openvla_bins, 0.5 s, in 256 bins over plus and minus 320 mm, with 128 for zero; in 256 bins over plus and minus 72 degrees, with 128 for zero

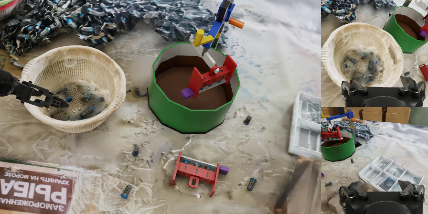R 534 119 787, -44 -30 85, 89 -28 36, 89. L -233 -16 827, 48 22 85, 81 27 -52, 89. Camera 851, 14 -56 -82

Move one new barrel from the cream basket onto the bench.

128 128 128 128 128 128 255 139 125 143 123 114 152 255
